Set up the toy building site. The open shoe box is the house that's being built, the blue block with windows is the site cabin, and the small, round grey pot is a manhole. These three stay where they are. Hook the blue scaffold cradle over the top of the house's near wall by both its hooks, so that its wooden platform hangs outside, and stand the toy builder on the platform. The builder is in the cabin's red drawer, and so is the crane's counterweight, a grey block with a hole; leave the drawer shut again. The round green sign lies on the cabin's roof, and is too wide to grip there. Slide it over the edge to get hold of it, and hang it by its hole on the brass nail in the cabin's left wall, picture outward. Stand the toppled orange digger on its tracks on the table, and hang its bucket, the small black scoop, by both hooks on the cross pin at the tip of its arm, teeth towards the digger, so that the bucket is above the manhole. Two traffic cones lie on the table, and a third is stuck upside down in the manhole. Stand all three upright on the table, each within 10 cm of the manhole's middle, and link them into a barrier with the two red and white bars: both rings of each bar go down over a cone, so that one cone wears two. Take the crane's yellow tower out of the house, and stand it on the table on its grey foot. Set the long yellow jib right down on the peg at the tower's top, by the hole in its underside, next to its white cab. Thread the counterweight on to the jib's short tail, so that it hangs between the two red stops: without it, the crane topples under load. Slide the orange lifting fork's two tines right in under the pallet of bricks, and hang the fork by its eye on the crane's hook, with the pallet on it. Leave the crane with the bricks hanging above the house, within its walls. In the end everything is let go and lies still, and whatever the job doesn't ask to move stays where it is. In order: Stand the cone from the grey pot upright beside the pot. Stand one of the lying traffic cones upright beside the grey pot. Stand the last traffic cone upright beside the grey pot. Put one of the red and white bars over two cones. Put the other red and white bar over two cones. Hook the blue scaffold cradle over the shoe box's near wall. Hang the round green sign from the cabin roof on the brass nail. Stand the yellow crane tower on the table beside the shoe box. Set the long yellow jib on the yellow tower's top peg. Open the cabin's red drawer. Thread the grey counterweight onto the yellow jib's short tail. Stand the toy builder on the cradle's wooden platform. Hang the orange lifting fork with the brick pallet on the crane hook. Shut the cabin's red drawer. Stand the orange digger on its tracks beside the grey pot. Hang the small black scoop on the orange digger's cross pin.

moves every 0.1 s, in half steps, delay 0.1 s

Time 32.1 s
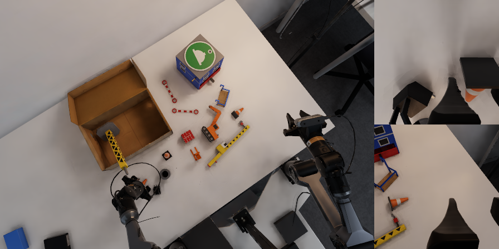C580 R600721299487561578598495521042 L452771231509599513420500560044

L504506498500502500487
L504504498500500500493
hold
hold
hold
L501502498500500500469
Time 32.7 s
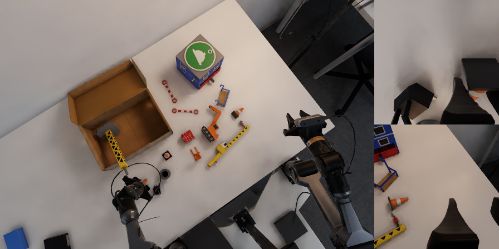C580 R600721299487561578598495521043 L453772231509599513420500560031

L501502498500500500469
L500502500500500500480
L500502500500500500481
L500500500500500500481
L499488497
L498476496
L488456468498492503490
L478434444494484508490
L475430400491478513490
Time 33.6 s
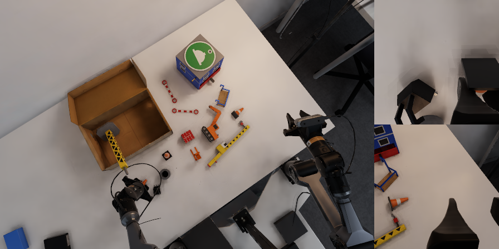C580 R600721299487561578598495521043 L453769229508599513419499559014

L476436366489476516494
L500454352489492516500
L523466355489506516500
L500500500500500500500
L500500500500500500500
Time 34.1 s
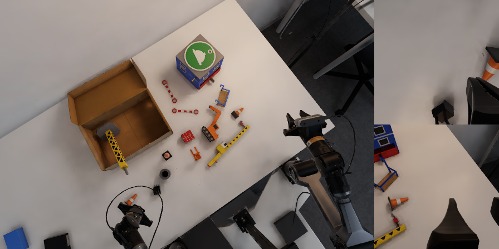C580 R600721299487561578598495521043 L452759206498600509415494552000

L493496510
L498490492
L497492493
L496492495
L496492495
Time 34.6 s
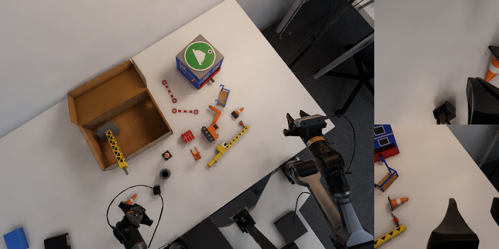C580 R600721299487561578598495521043 L452760208498600509415494552000

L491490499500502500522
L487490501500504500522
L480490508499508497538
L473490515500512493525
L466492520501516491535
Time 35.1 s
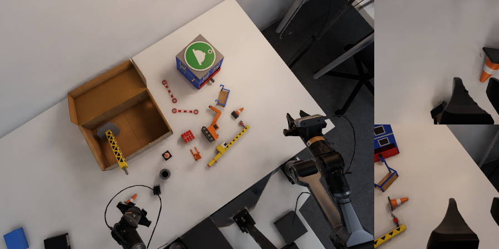C580 R600721299487561578598495521043 L450759208498600510416493553038

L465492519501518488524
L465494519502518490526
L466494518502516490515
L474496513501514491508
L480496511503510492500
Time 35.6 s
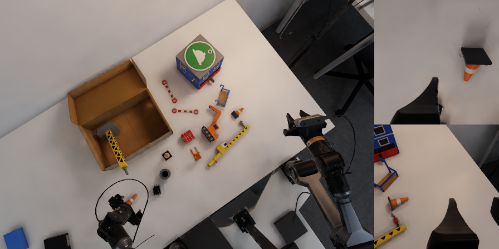C580 R600721299487561578598495521043 L442758211505599511422497562079

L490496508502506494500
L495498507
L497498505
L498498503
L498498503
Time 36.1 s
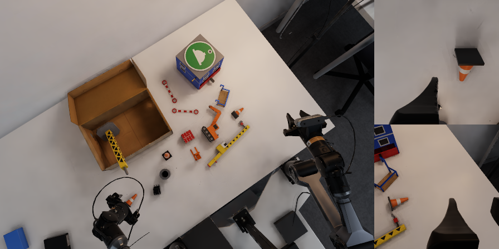C580 R600721299487561578598495521043 L441758212507599512424498565080

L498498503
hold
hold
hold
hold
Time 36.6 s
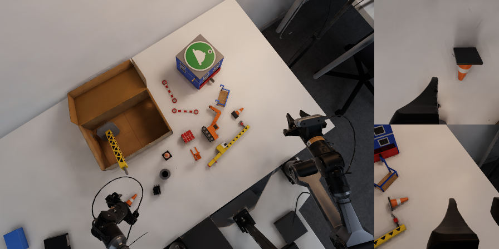C580 R600721299487561578598495521043 L441758212508599512424499565080

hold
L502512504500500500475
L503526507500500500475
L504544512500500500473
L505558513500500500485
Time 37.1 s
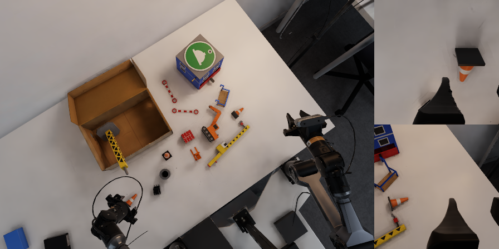C580 R600721299487561578598495521043 L441759213510599511424500565054

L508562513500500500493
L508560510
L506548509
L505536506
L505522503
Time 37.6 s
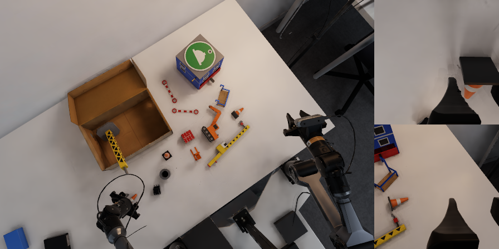C580 R600721299487561578598495521043 L441770214511599511423501564043

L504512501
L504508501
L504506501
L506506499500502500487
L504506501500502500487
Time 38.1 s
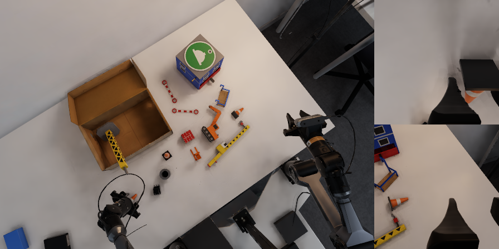C580 R600721299487561578598495521043 L441771215510599511423501564041

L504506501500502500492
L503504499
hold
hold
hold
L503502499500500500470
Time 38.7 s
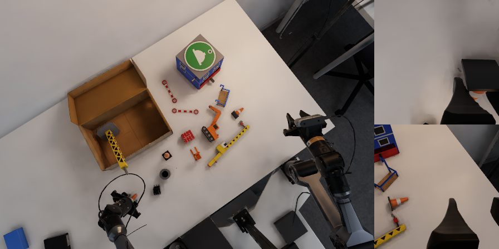C580 R600721299487561578598495521043 L442772215510599511424501565031

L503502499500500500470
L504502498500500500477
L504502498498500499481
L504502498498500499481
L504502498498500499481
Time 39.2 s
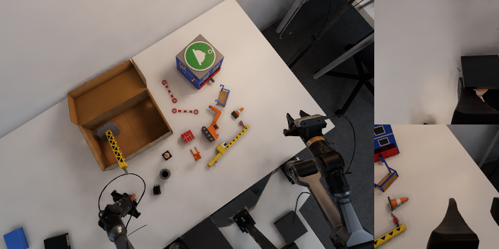C580 R600721299487561578598495521043 L442772215510599512424500565020

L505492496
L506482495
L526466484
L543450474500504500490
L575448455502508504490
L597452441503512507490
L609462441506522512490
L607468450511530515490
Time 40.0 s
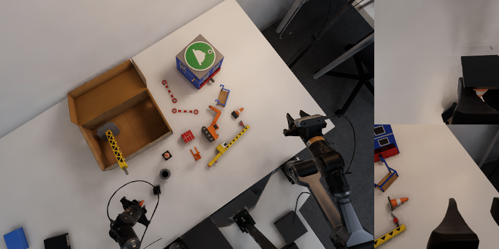C580 R600721299487561578598495521043 L455764209508599514427496569020

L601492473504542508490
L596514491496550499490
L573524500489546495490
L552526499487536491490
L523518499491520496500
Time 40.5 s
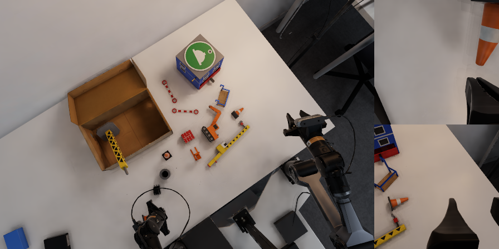C580 R600721299487561578598495521043 L476765204512599511449497586001

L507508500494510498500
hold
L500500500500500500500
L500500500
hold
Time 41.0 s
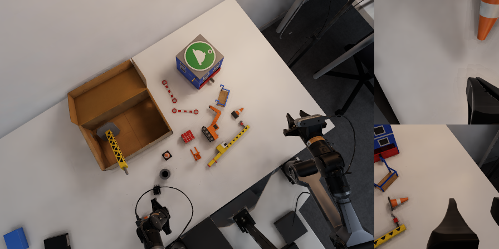C580 R600721299487561578598495521043 L478767204515599507455501589000

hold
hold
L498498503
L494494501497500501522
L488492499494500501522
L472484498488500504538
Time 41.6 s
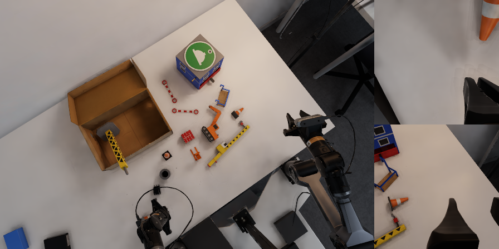C580 R600721299487561578598495521043 L478767203515599507455501589013

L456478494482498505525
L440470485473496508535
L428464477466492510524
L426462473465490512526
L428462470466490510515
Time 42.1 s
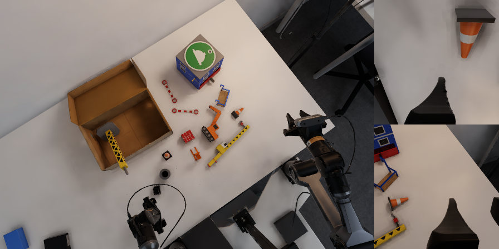C580 R600721299487561578598495521043 L469762203510599494453510588069

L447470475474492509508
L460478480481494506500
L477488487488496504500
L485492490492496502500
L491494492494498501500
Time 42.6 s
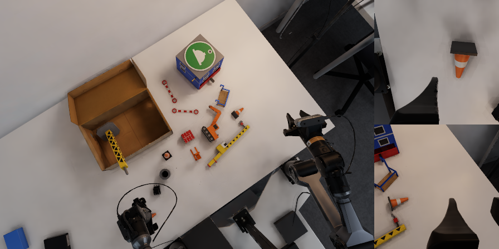C580 R600721299487561578598495521043 L461758200507598482450519584080

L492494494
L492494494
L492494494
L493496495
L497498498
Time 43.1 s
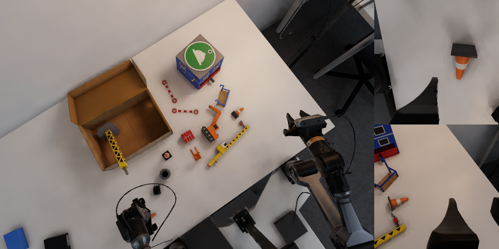C580 R600721299487561578598495521043 L461758200507598480450520584080

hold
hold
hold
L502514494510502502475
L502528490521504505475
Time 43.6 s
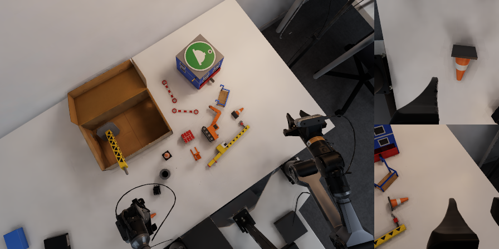C580 R600721299487561578598495521043 L460757199506598480449521583075

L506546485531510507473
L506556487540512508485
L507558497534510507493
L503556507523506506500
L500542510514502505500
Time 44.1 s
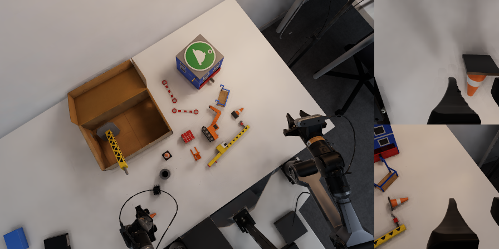C580 R600721299487561578598495521043 L461767195503600496453505588043

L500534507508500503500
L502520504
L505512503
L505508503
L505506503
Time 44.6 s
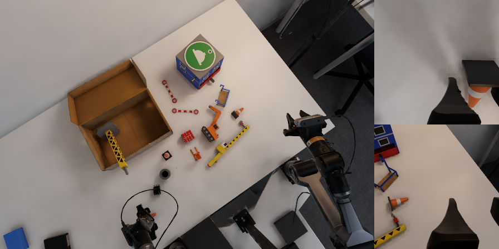C580 R600721299487561578598495521043 L461772196501600499453501588043

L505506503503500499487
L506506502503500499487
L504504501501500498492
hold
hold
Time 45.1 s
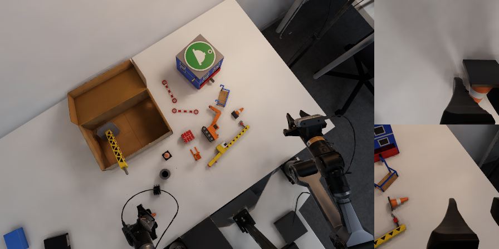C580 R600721299487561578598495521043 L461772196501600500453501588031

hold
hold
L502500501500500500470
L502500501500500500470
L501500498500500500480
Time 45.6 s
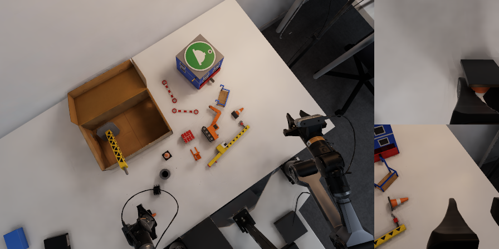C580 R600721299487561578598495521043 L461772196501600500453500588021

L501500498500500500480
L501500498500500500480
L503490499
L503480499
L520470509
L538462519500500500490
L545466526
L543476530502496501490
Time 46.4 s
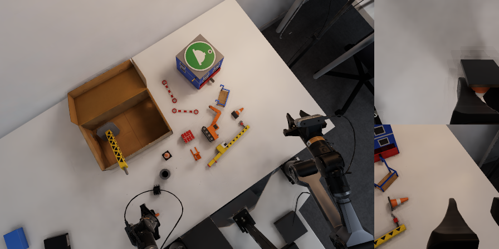C580 R600721299487561578598495521043 L466769197503600500454502589021

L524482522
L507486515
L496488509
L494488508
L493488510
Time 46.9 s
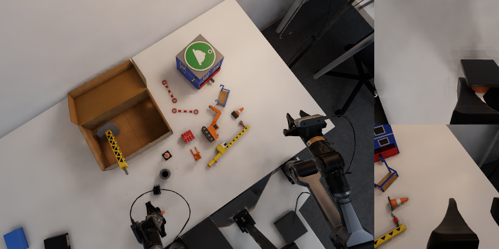C580 R600721299487561578598495521043 L471768199503600499452502588021

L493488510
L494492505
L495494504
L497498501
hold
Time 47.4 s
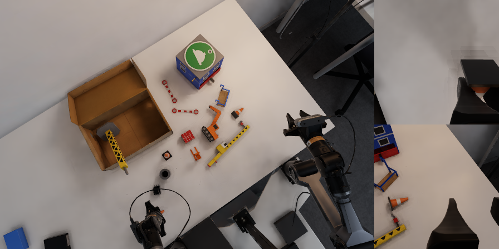C580 R600721299487561578598495521043 L470767200502600501452500588021

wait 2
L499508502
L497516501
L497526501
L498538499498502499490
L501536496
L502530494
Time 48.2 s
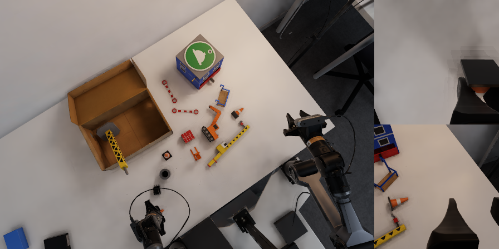C580 R600721299487561578598495521043 L470769201502600500452500588021

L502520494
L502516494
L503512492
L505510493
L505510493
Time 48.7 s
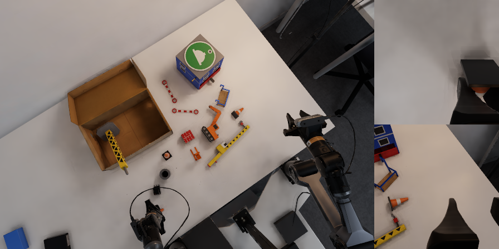C580 R600721299487561578598495521043 L469771201501600501453500588021

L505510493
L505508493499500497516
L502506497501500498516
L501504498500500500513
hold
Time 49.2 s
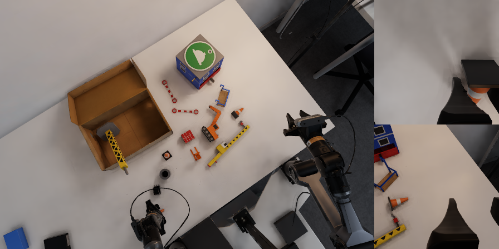C580 R600721299487561578598495521043 L470772200502600500454501589034

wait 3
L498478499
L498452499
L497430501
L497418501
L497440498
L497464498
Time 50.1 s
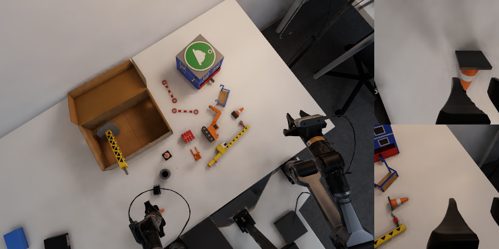C580 R600721299487561578598495521043 L470763200502600500454501589035

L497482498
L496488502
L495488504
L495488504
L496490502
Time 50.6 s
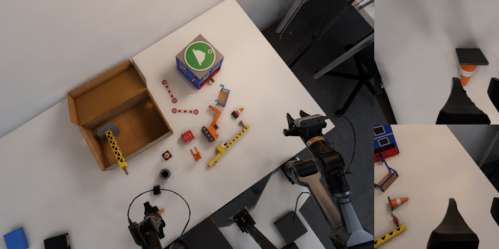C580 R600721299487561578598495521043 L470761200503600500454501589035

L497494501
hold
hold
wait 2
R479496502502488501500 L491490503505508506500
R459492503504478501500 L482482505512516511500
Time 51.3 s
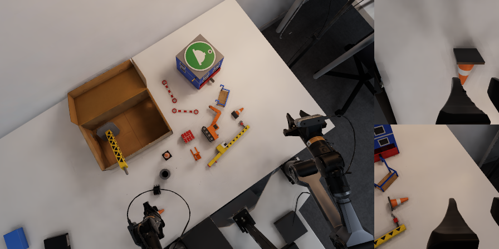C580 R600721299487561578598494521043 L469760200502600501454500589035

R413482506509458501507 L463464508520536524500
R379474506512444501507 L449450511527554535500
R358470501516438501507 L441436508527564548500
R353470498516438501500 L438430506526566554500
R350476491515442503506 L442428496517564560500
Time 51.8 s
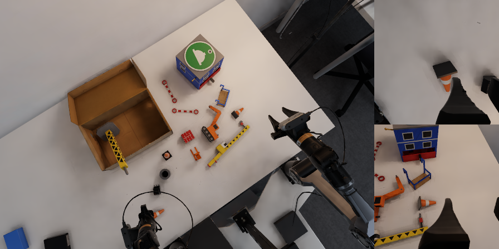C580 R579718299461558572585492553052 L461750201484597518481479596035

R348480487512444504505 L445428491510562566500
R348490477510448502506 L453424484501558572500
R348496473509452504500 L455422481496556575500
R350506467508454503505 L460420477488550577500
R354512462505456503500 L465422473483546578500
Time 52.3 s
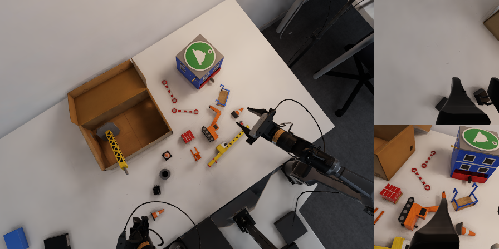C580 R548718295436554554558488580061 L450734198453581536531477592035

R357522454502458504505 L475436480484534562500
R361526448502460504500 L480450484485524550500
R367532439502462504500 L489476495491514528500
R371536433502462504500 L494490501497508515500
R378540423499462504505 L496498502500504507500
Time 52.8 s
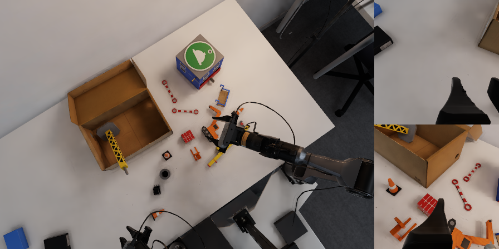C580 R520726285424555533533489594066 L446722194435564541553500585035

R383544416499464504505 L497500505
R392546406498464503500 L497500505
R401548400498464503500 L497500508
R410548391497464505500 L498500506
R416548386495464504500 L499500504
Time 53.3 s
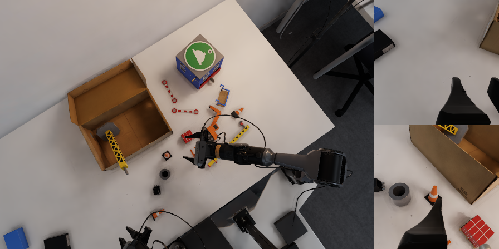C580 R497738267418556511507490599071 L446722193433562541553502585035

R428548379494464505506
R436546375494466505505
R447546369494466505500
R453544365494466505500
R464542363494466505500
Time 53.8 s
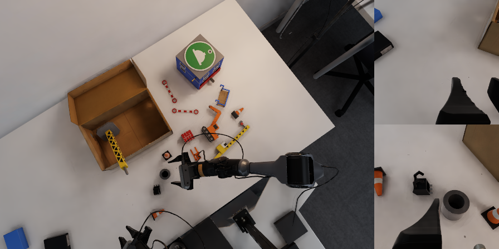C580 R483751241418555488483495598076 L446722194433562542554501584035

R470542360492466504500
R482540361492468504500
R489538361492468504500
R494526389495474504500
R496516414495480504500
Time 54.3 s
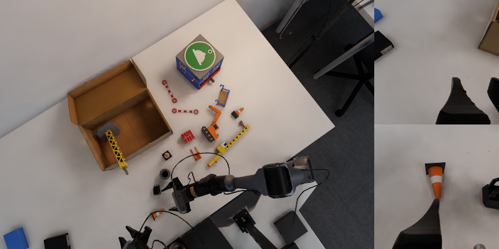C580 R479762213423554467460498592076 L446722194433562542554501584035

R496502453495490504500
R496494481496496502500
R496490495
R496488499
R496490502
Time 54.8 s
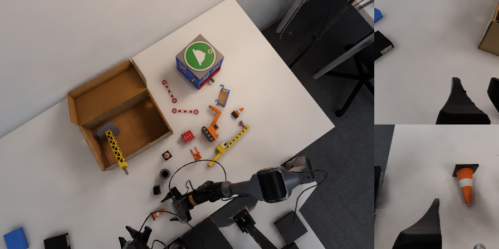C580 R479765204425553461454500589076 L446722194433562542554501584035

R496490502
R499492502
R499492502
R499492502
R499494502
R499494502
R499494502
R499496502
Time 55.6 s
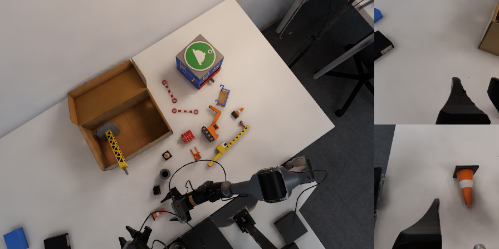C580 R479764204425553461454500589076 L446722194433562542554501584035

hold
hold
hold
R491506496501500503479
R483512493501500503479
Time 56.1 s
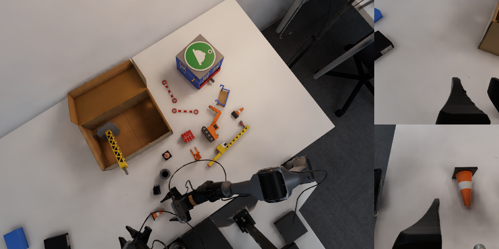C580 R479764204424552461454500589071 L446722194433562542554501584035

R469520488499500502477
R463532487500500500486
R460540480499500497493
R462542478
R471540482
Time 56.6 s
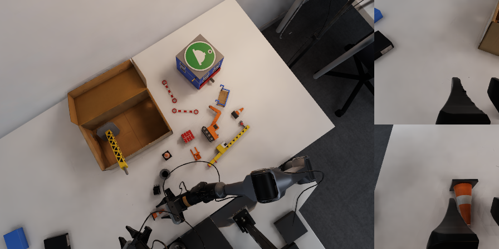C580 R471766203422549460454499589043 L446722194433562542554501584035

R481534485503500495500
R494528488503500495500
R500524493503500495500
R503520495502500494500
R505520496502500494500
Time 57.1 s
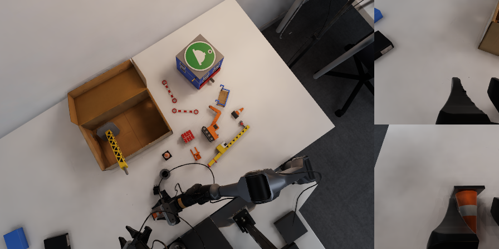C580 R467768201423549460454500589043 L446722194433562542554501584035

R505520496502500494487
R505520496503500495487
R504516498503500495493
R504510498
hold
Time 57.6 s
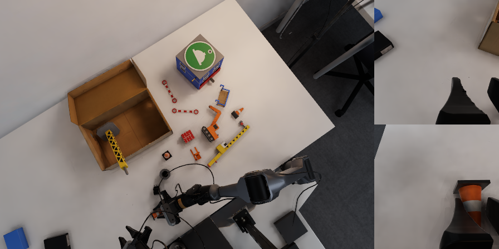C580 R468771201424551461454500589030 L446722194433562542554501584035

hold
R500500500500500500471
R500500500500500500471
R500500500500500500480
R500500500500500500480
